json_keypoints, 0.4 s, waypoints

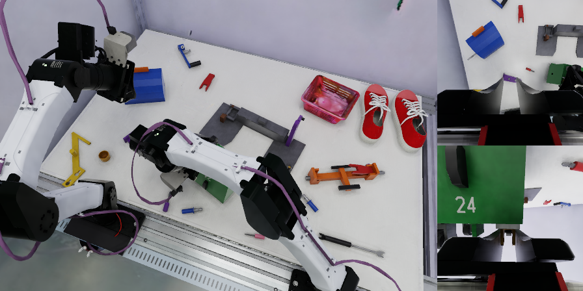R 243 93 120, 61 -20 -77, 35 94 3, 21. L 268 330 219, 72 -12 -68, -16 -99 0, 30. Camera -153 -67 800, 50 17 -85, 33 -94 1
{"right": {"points": [170.6, 116.9, 212.0, 236.2, 73.4, 119.1, 250.5, 111.9, 120.3]}, "left": {"points": [180.7, 343.7, 300.3, 263.6, 304.9, 218.7, 271.5, 354.7, 218.6]}}

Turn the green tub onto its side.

{"right": {"points": [179.3, 49.4, 319.4, 228.6, 42.1, 209.8, 237.5, 59.3, 214.5]}, "left": {"points": [180.9, 343.6, 300.2, 263.8, 305.3, 218.5, 271.5, 354.4, 218.4]}}
